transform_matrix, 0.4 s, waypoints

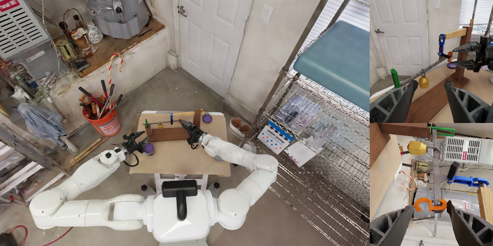R 543 -16 181, 68 73 -8, -2 13 99, 45. L 424 194 240, 72 -62 -30, -65 -76 0, 43. Camera -99 3 1283, 50 -3 -86, -3 -100 2
right matrix: -0.731 -0.021 0.682 0.543 0.674 0.134 0.727 -0.016 -0.107 0.991 -0.084 0.181; gripper: 0.045
left matrix: 0.231 -0.653 0.721 0.424 -0.198 -0.757 -0.623 0.194 0.953 0.002 -0.304 0.240; gripper: 0.043

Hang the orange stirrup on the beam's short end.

right matrix: -0.729 -0.021 0.684 0.544 0.676 0.135 0.725 -0.017 -0.107 0.991 -0.085 0.179; gripper: 0.003
left matrix: 0.231 -0.653 0.721 0.424 -0.197 -0.757 -0.623 0.194 0.953 0.002 -0.303 0.240; gripper: 0.044
